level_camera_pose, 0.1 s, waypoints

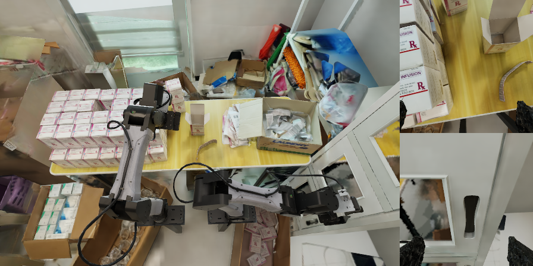R 472 746 131, 93 37 4, 5 0 -100, 70. L -150 659 438, 7 86 51, 99 0 -14, 90. Camera 960, -2 87 50, 100 2 0
R618686283593537504505500400070 L463665359507586551599500486090

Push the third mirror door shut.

R617689283592540506507500400070 L463665359507586551599501485090
